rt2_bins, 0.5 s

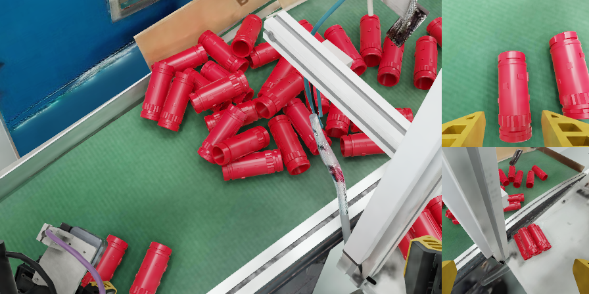R 267 -212 311, 84 -1 -54, -2 -100 -1, 93. L 317 189 41, 65 -29 -70, -43 -90 -2, 43. Camera 76 4 777, 52 3 -85, 5 -100 0

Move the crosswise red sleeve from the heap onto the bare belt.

0 128 128 128 128 128 128 0 165 61 162 191 129 49 138
